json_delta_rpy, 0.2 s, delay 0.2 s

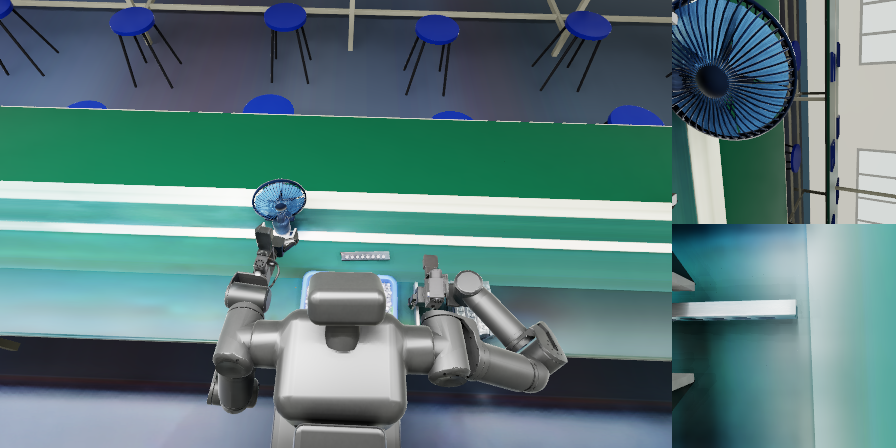R 234 -283 33, -1 1 -100, -4 -100 -1, 61. L 458 219 181, 95 -16 -26, -16 -99 1, 107. Camera -159 9 1306, 49 2 -87, 4 -100 1

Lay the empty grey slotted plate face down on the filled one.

{"right": {"position": {"x": 0.0, "y": -4.3, "z": -0.5}}}
